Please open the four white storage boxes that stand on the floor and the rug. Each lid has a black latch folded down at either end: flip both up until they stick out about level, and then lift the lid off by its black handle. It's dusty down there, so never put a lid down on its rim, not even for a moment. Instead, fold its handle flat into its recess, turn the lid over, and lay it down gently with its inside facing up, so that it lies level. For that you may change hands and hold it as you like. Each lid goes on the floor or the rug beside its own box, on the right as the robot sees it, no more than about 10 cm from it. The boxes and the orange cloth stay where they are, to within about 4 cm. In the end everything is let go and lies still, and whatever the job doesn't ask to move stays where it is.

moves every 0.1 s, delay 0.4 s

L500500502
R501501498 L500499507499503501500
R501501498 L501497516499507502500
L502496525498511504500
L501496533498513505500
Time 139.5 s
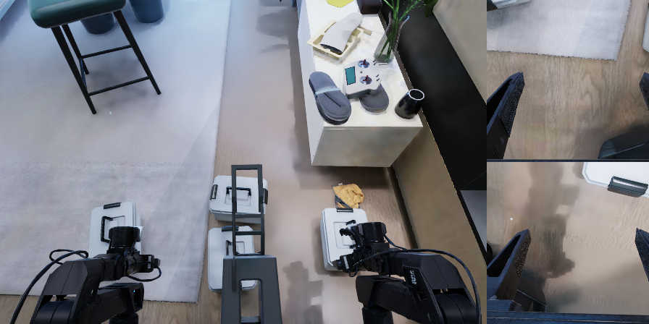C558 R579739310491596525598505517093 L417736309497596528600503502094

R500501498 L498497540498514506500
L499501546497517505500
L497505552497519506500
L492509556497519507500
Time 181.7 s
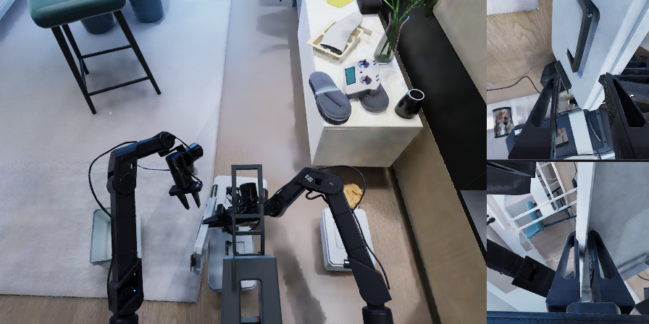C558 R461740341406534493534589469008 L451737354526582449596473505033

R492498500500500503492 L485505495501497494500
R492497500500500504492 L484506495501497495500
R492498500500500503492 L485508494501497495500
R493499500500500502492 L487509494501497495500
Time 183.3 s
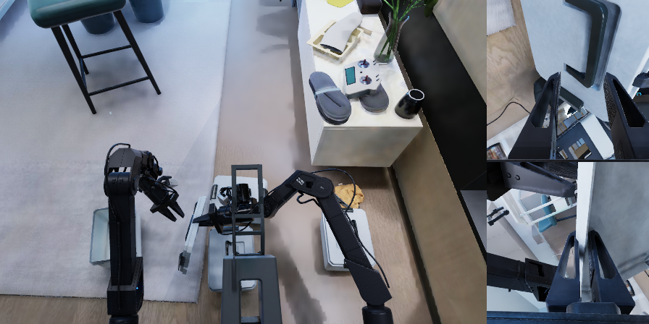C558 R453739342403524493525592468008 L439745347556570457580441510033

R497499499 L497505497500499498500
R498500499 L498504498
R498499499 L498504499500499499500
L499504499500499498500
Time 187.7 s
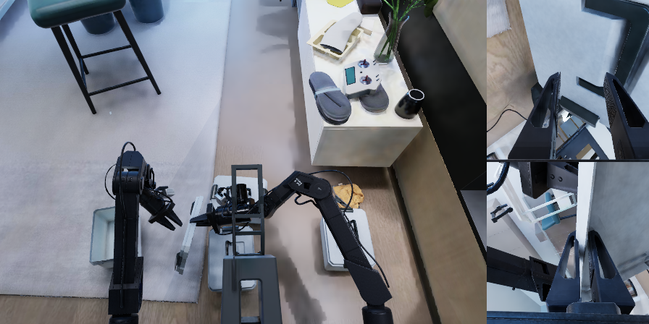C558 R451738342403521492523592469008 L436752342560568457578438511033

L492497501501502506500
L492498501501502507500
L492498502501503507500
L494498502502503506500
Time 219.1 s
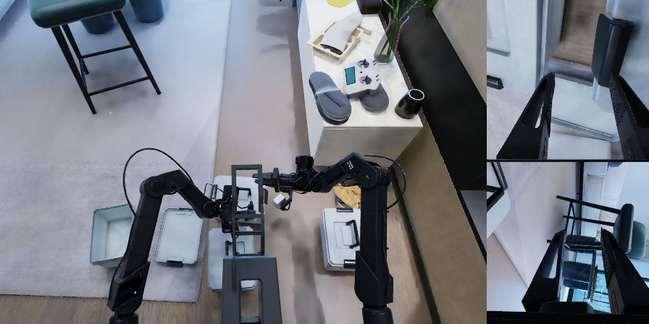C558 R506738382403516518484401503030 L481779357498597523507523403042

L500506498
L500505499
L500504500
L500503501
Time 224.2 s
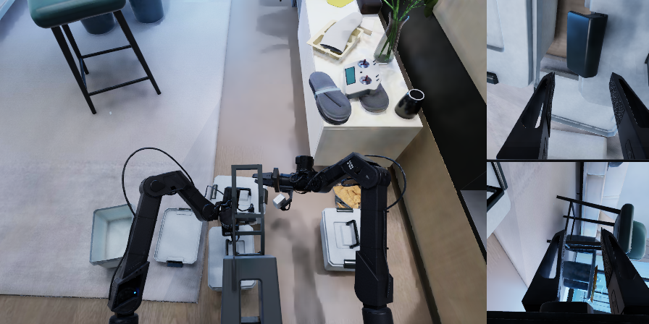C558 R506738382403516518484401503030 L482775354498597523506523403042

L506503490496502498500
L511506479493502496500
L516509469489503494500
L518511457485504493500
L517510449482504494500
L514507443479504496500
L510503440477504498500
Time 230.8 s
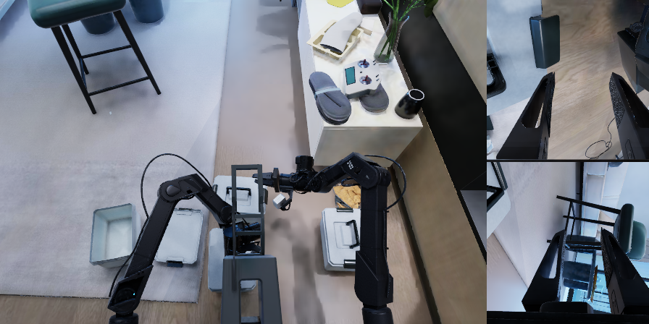C558 R506738382403516518484401503030 L488764299501583444504444417042

L500499503
hold
hold
hold
L500501502500497500500
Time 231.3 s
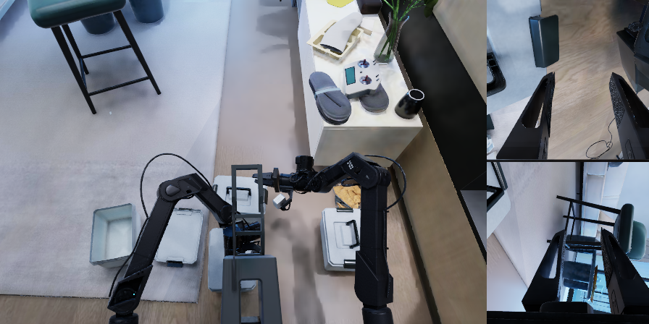C558 R506738382403516518484401503030 L488764299501583444505444417042

L499503506501489503500
L499506513503478507500
L497509520504470510500
L495511526504463511500
L493511530504458511500
L490511534505455511500
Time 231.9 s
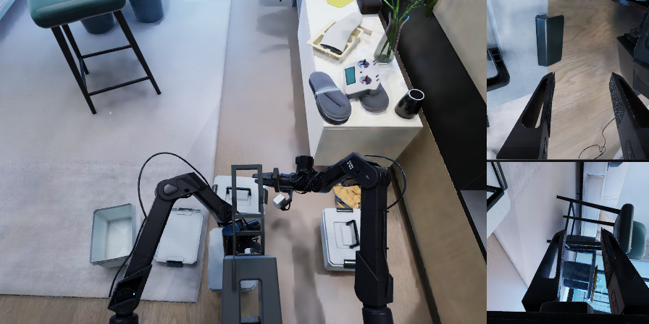C558 R506738382403516518484401503030 L488764302505585447520447418042

L487509535505455511500
L485507535504456509500
L484505533504460506500
L484503528503466505500
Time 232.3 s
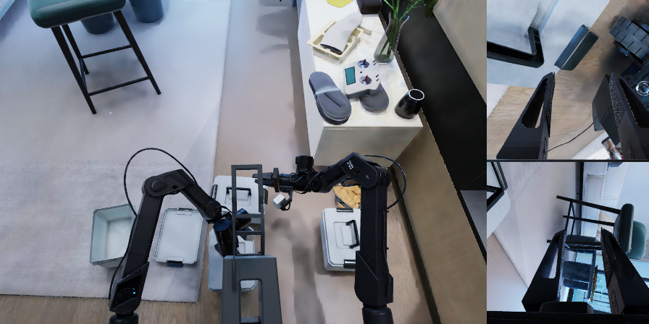C558 R506738382403516518484401503030 L486768314519589459571459442042

L487502521502475504500
L492501513502485502500
L496501505501494500500
hold
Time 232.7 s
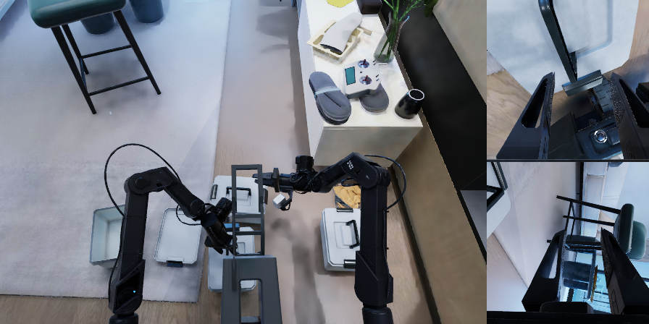C558 R506738382403516518484401503030 L480770327528594478595470491042

hold
hold
hold
L501504495
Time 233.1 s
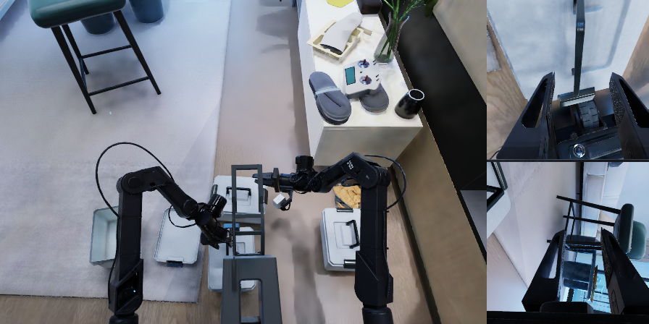C558 R506738382403516518484401503030 L478770330529594483596471502042

L503507491
L503509487
L503510485
L502511486
L503512488
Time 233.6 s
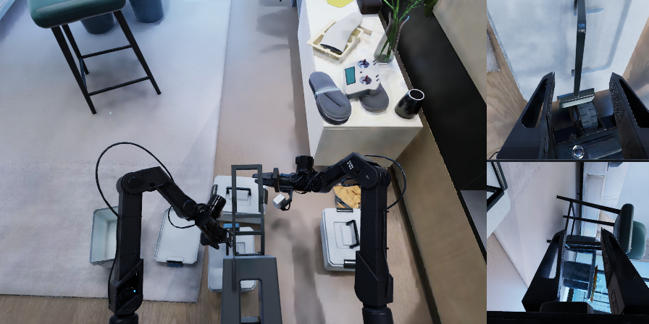C558 R506738382403516518484401503030 L478771330530594484596471504042

L503513491
L504514495
L504513498
L504512499
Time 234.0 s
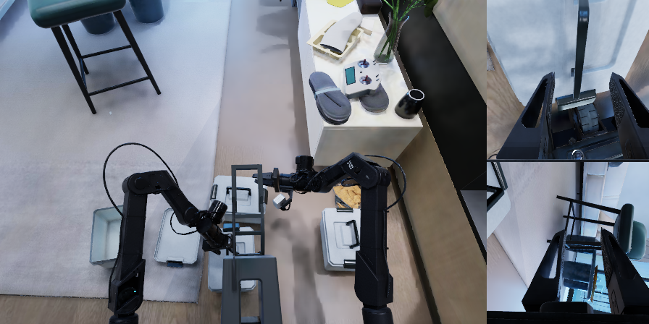C558 R506738382403516518484401503030 L480775325529594484596471504042

L503508500499500500460
L502504500499500500460
L501501500500500500472
L500501499500501500492
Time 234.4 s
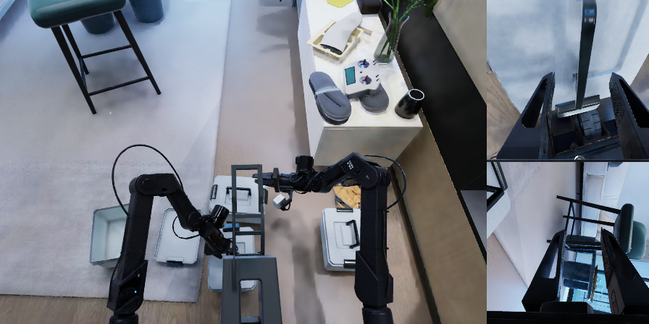C558 R506738382403516518484401503030 L481779324529594483596471503042

L500501499500501500493
L501501499500500500492
L500498499
L500495499
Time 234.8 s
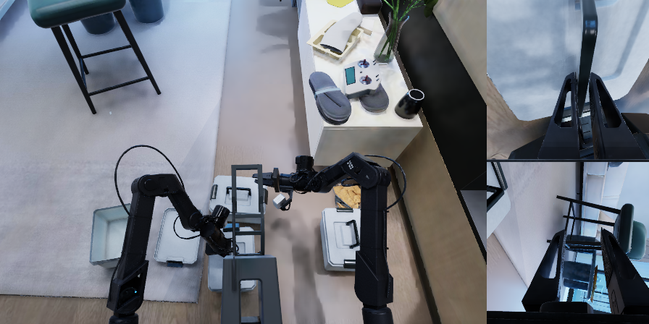C558 R506738382403516518484401503030 L481780324529594483596471504009

L501492499
L501490499
L501486500
L500484501
L501483500
L501483500
L501483500
L500483501
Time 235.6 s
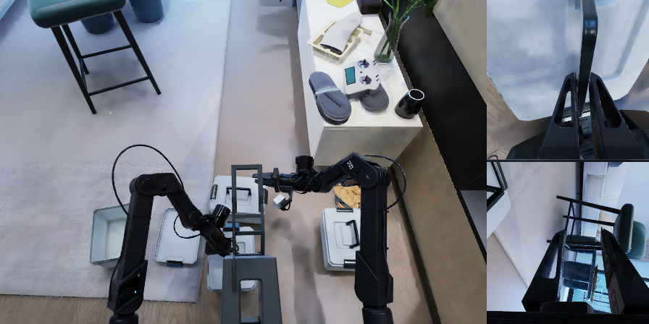C558 R506738382403516518484401503030 L481776324529594483596471503009

L500483501
L501484501
L501484501
L501483501
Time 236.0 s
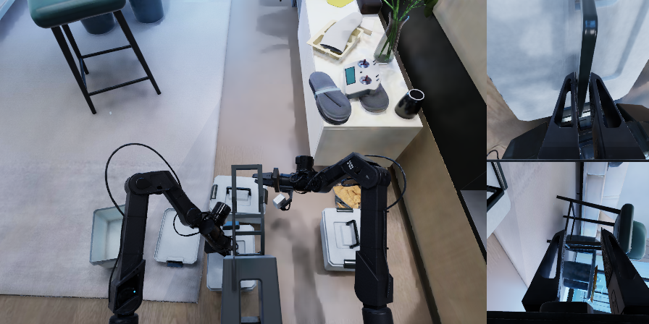C558 R506738382403516518484401503030 L481771324529594482596471503009

L501488502
L502494502
L501498502
L501498501
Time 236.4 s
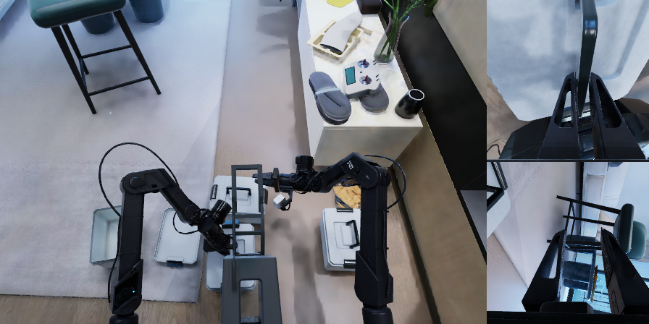C558 R506738382403516518484401503030 L481765323528594482596472503009

L501498501
L501498501
hold
hold
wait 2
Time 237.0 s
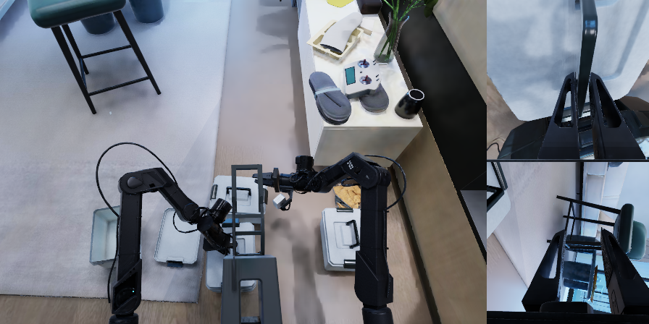C558 R506738382403516518484401503030 L481764323529594482596471503009

hold
L498501501499501500492
L495503503498502500492
L490505507496502500492
L483508511495503500492
L477508515494503499492
L471506517492502499492
L466503519491502499492
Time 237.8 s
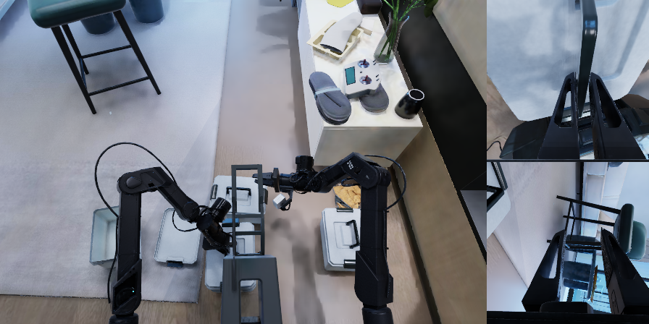C558 R506738382403516518484401503030 L480764324529593479595470502009

L462499520491501499492
L460493521491500499492
L459486520492499498492
L461479519492498497492
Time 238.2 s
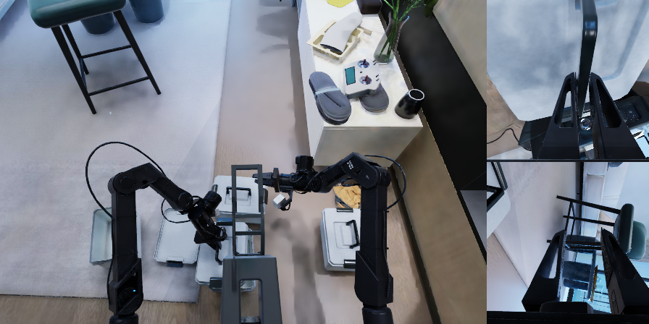C558 R506738382403516518484401503030 L470766329531589466594467500009

L463474517493496497492
L467470516494495497492
L472468514495495498492
L478468513497494498492
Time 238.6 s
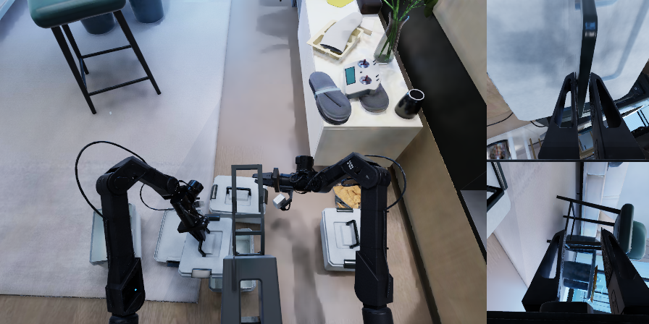C558 R506738382403516518484401503030 L455760335535582455593462504009

L484470510498494497492
L487474508498495498492
L491480505499496499492
L495488504
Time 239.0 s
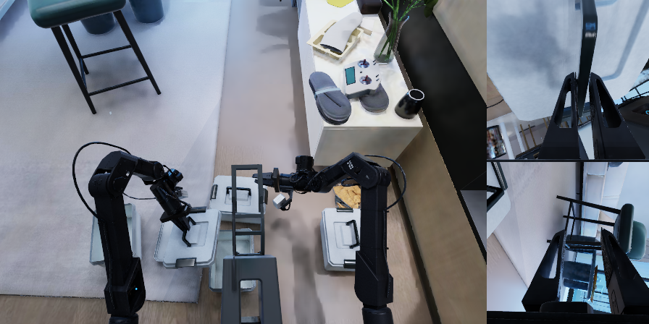C558 R506738382403516518484401503030 L445748340543576452590458513009

L498495501
hold
hold
hold
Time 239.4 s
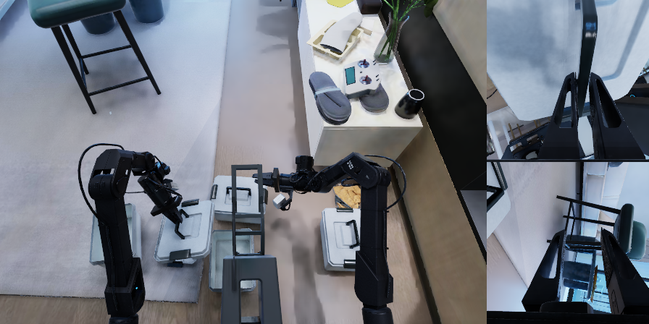C558 R506738382403516518484401503030 L441740342547575453588456518009

hold
R490504491496499500500
R464513467488496502500
R435517434480490504500
R419515403476484504500
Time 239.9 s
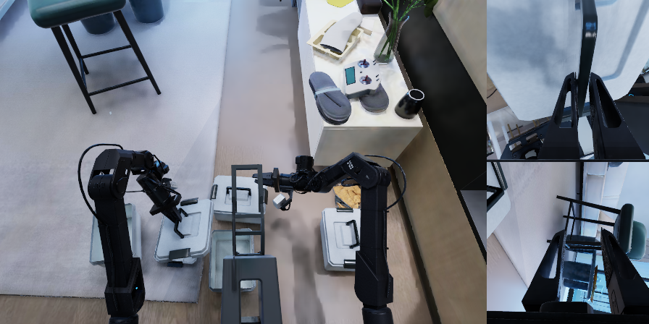C558 R506738382403516518484401503030 L441739342547575453588456518009

R426501397479483504500
R451491425487487503500
R478493464494494502500
R495496494
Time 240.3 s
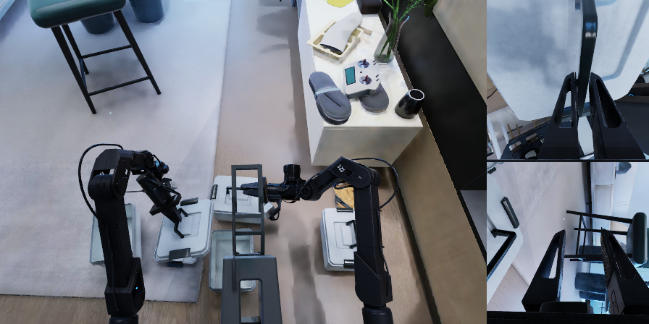C558 R487744362402518505484404522030 L441739343547575453588455518009

R500499503
hold
hold
R497500501500500500536
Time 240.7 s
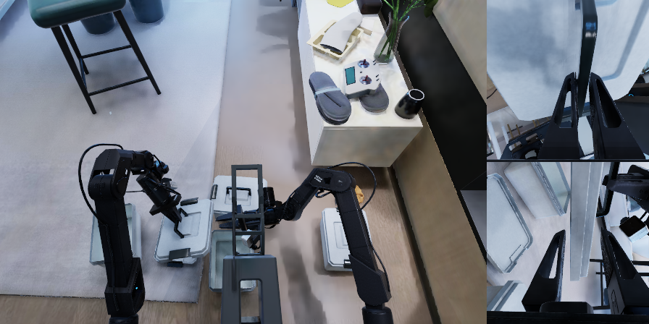C558 R474742341401515491483407532030 L441739343547575453588455518009

R494500500500500500536
R492501500500500500522
R490501499
R490501498
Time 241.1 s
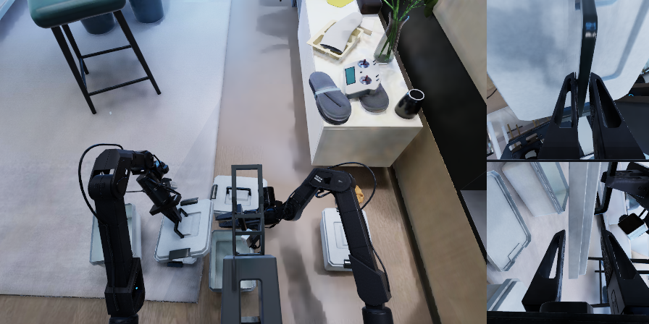C558 R474742342401515492483407532044 L441739342547575453588455518009

R490501498
R491501499
R491501499
R493500498
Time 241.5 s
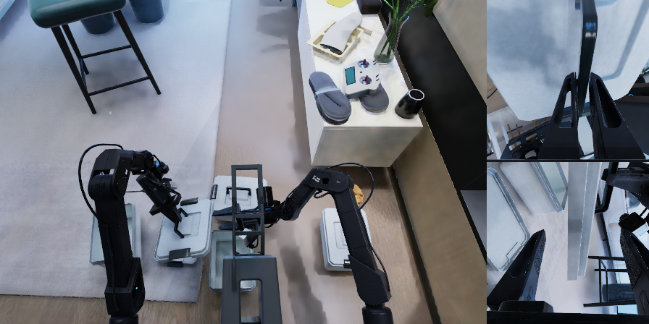C558 R472742342401515492483407532066 L441739342547575453588455518009

R493501498
R493501499
R493501499
R494500499
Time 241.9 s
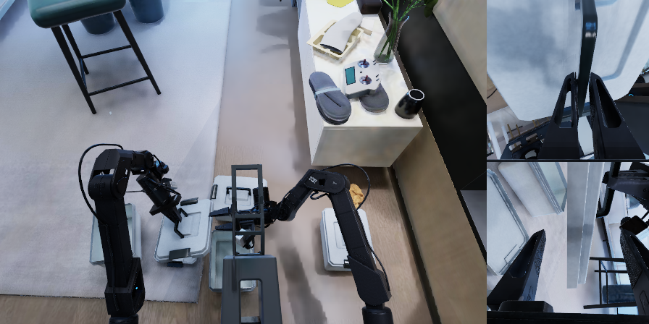C558 R469743342401515492483407532066 L441739342547575453588455518009

R494500498
R494501498
R495501498
R495500499
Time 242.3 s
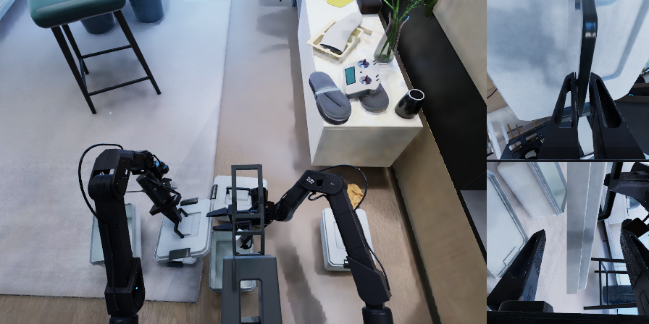C558 R467743342401515493483407532066 L441739342547575453588455518009

R495500499
R495500499
R495501498
R495501499
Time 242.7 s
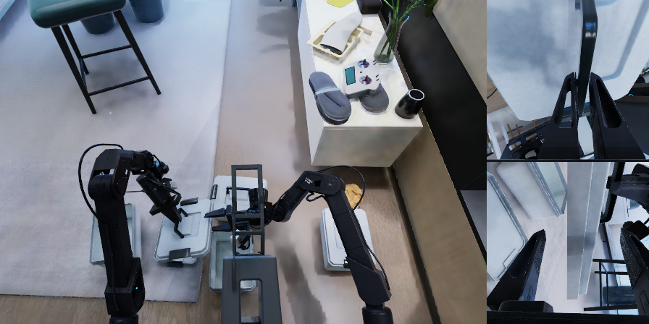C558 R465743342401515492483407532066 L441739342547575453588455518009

R495500499
R496500499
R496500499
R495501498
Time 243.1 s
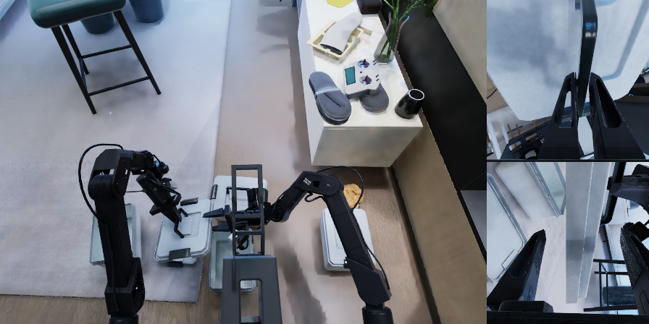C558 R464744342401515492483407532066 L441739342547575453588455518009

R495500498
R497500498500499499460
R499500499500499500460
R499499500500500500460
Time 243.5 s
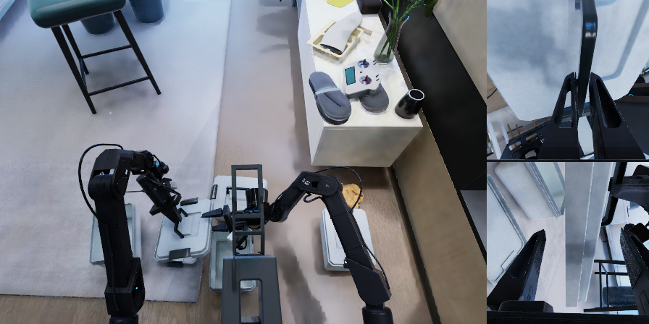C558 R463744342401515493483407532066 L441739342547575453588455518009

R499499500500500500466
R499500500500500500479
R499499500500500500481
R499499500500500500481
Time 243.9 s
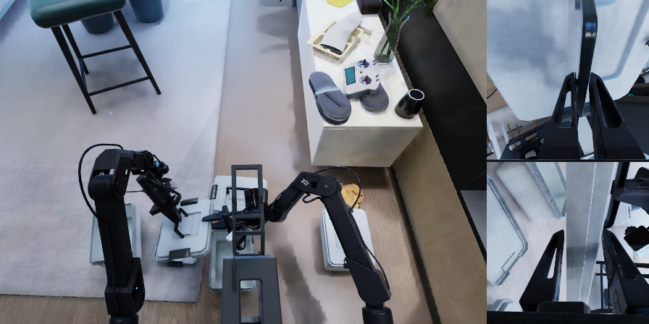C558 R462744341402516492482407532021 L441739342547575453588455518009

R499499500500500500481
hold
R500500500
hold
hold
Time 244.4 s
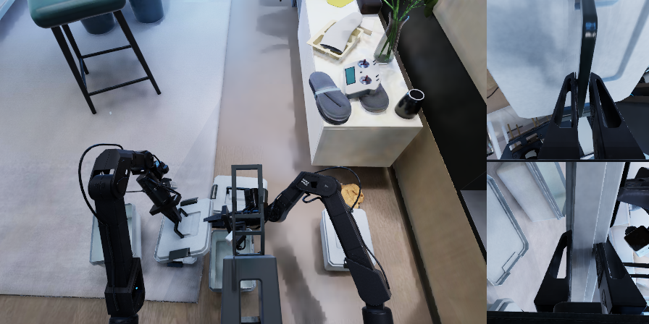C558 R462744341402516492482407532019 L441739342547575453588456518009

L500500500500500500526
L500500500500500500526
L500500500500500500519
hold
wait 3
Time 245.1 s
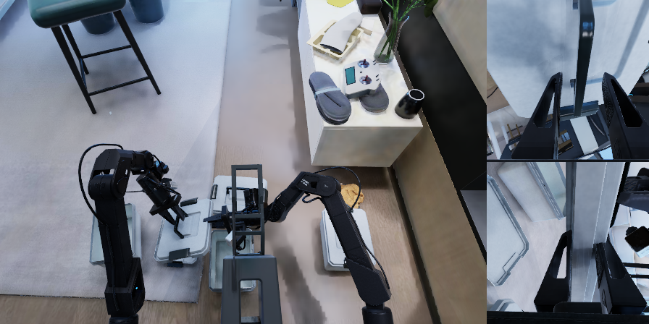C558 R462744341402516492482407532019 L441739342548575453588455518033

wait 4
L500499495500501502500
L500497490500501503500
L501495488500501503500
L501495487500502504500
L501496487501502503500
L502495487501502502500
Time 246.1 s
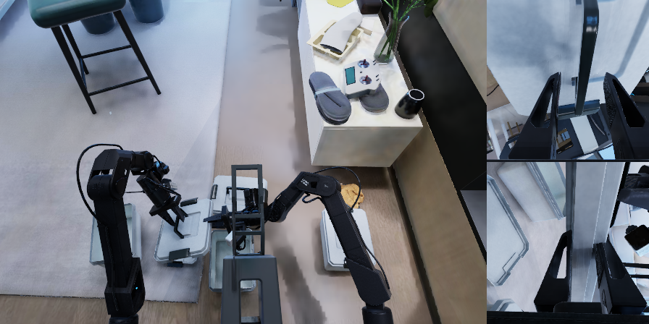C558 R462744341402516492482407532019 L441739340545575452589458518033

L501495487501501503500
L502495487501502503500
L505494492501502503500
L509493497500502502500
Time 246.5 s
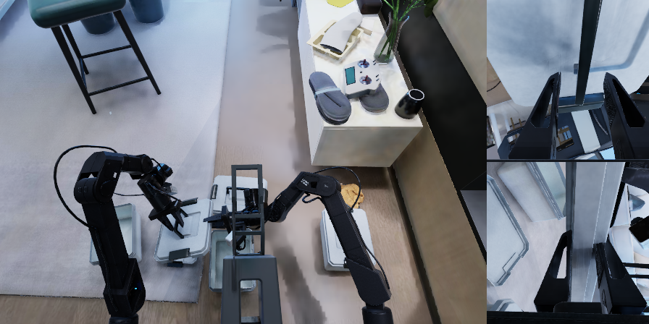C558 R462744341402516492482407532019 L441737335540578451592464516033

L511492501500502501500
L512491503501502501500
L514492503
L515493502
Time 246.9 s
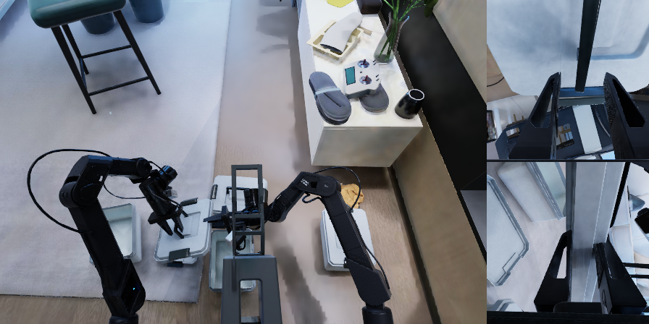C558 R462744341402516492482407532019 L442735332534580451594470515033

L515495502500500497500
L516497502500500497500
L516499502500500497500
L516501501500499496500
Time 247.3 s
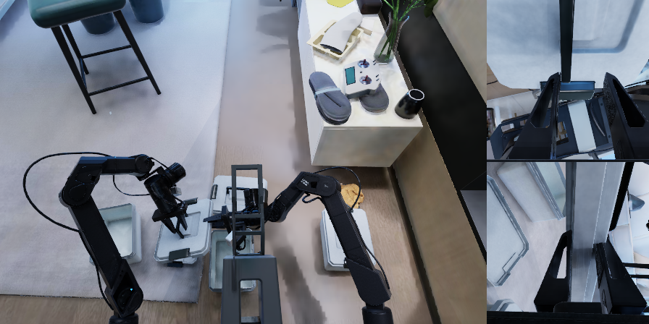C558 R462744341402516492482407532019 L446732332532581451595472514033

L515504500500499497500
L515506499500499497500
L513507497500499497500
L510507497
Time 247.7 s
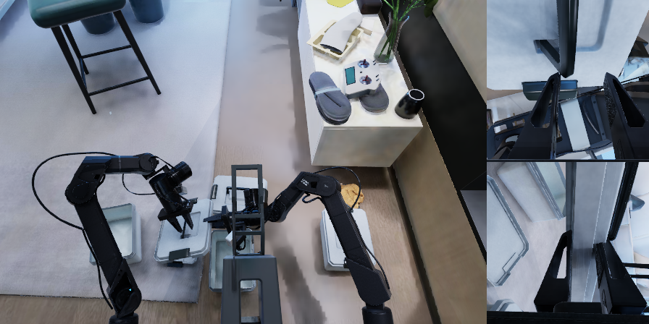C558 R462744341402516491482407532019 L451732333535580451594468515033

L506507498500499499500
L505507498
L503507498
L503506498500500499500
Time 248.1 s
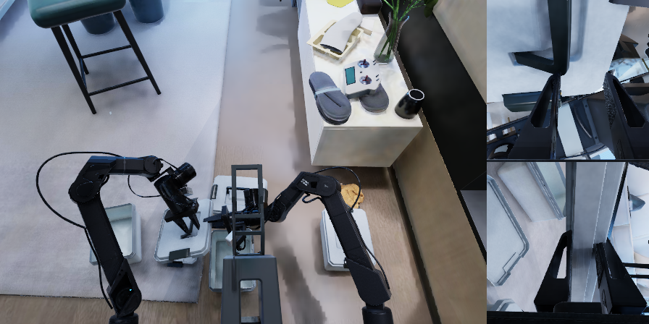C558 R462744341402516491482407532019 L456733333539579452592464516033

L503505498
L502506498
L501504499
L501502499
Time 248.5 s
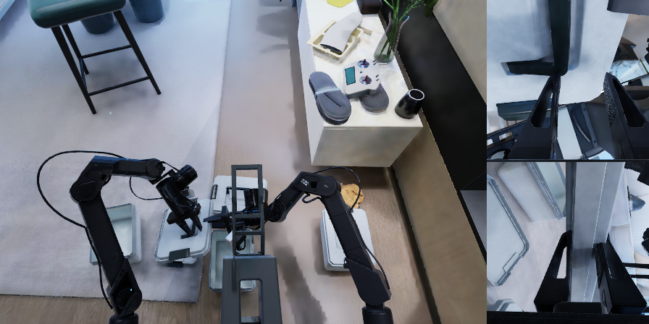C558 R462744341402516491482407532019 L457735332540578452591463516033

L500496502
L498491504
L498487506
L498486507
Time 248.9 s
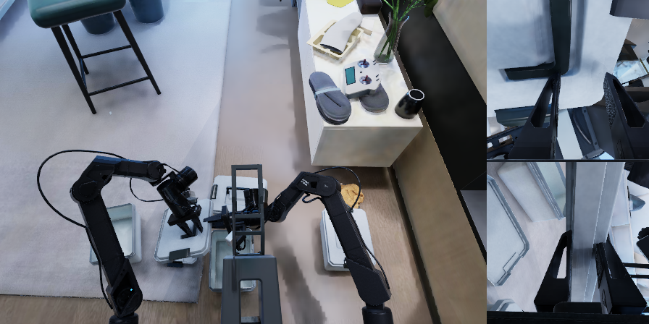C558 R462744341402516491482407532019 L457737331541578452591463516033

L498485507
L498485507
L498485507
L498486507
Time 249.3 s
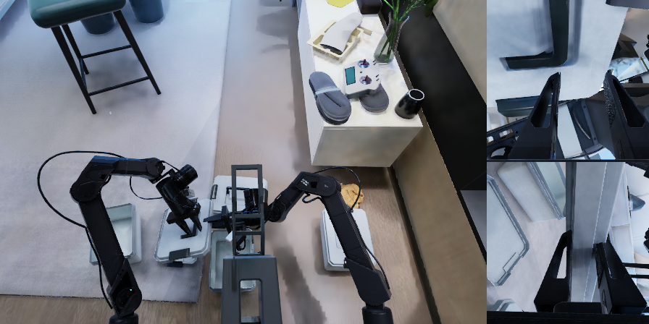C558 R462744341402516491482407532019 L457733332540578451592463516033

L498486507
L498486506
L499491504
L501496502
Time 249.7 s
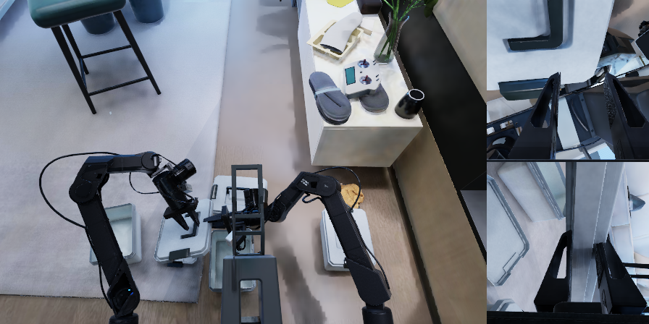C558 R462744341402516491482407532019 L455727334540578451592463517033

hold
hold
hold
hold
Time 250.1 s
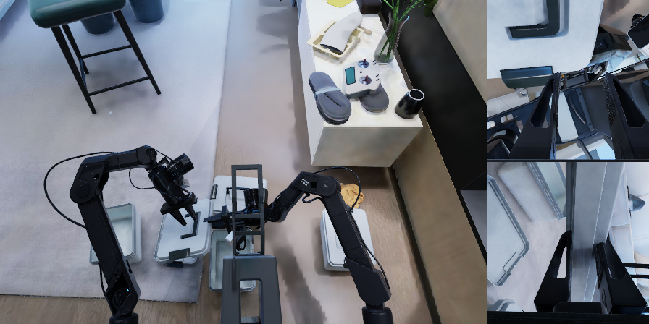C558 R462744341402516491482407532019 L454723336541577452591462517033

hold
hold
hold
L500501500
L498502500
